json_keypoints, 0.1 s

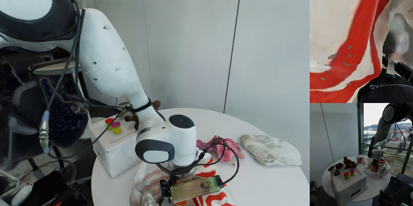R 482 -159 32, -1 0 -100, -84 54 1, 85. Camera 194 -377 605, 61 67 -43, 71 -70 -8
{"arm": {"points": [483.8, -159.1, 151.9, 526.5, -186.9, 31.3, 438.4, -130.4, 32.5]}}

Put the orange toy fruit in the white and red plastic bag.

{"arm": {"points": [480.2, -160.2, 154.0, 525.5, -189.4, 33.8, 434.3, -131.0, 34.1]}}
